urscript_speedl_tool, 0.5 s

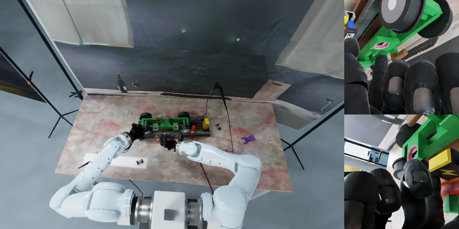R -41 1135 563, -7 50 86, 100 4 5, 27, tips -31 -122 202, -6 -159 189, -6 -127 125, 12 -123 117, 18 -112 91. L -176 1084 551, 46 88 13, 31 -30 90, 29, tips -10 128 210, 7 154 199, 4 121 123, 13 120 110, 29 119 94. Camera 1274, 0 84 54, 100 0 0

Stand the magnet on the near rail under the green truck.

speedl(in_tool([-0.003, -0.001, 0.010, 0.00, 0.00, 0.01]), a=5) # right
rq_move(255) # right
set_thumb([0.000, 0.000, 0.000]) # right
set_index([0.000, 0.000, 0.000]) # right
set_middle([0.000, 0.000, 0.000]) # right
set_ring([0.000, 0.000, 0.000]) # right
set_little([0.000, 0.000, 0.000]) # right
speedl(in_tool([0.000, 0.000, 0.000, 0.00, 0.00, 0.00]), a=5) # left
rq_move(168) # left
set_thumb([0.000, 0.000, 0.000]) # left
set_index([0.000, 0.000, 0.000]) # left
set_middle([0.000, 0.000, 0.000]) # left
set_ring([0.000, 0.000, 0.000]) # left
set_little([0.000, 0.000, 0.000]) # left
